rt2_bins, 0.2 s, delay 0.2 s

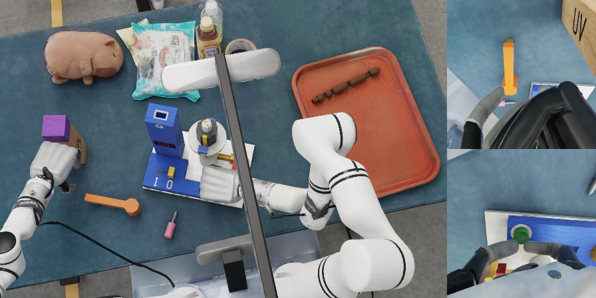R 289 -22 60, 13 -4 -99, 33 94 1, 5, tips 4 100 114, -12 108 146, -14 79 83, -30 81 74, -49 81 77. L 375 311 154, -12 -31 -94, 94 -35 -1, 37, tips 6 89 127, 27 123 146, 27 71 84, 38 79 72, 51 86 60. Camera -53 46 1417, 31 -7 -95, -22 -98 0

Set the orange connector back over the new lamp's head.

0 128 128 128 128 128 128 244 128 128 128 128 128 128 128 128 128 128 128 128 128 128 128 123 129 115 122 130 126 161 128 128 128 128 128 128 128 128 128 128 128 128 128 128 128
